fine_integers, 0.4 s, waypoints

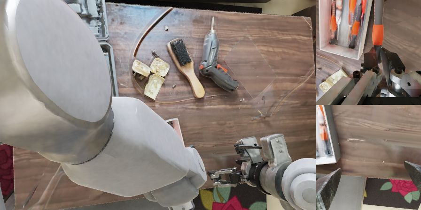R 196 -268 92, 0 0 -100, 25 -97 0, 88. L 249 -64 87, 6 -20 -98, -40 89 -21, 10. Camera 306 200 867, 6 -35 -93, -2 -94 35
19580,-26785,9188,31120,3987,-30,8777,24931,-6403,8677,-6436,30439,-3274,986

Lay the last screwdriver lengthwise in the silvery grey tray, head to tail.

19592,-26782,9190,31135,3956,-26,8820,25402,-7418,8619,-3865,30618,-3743,620
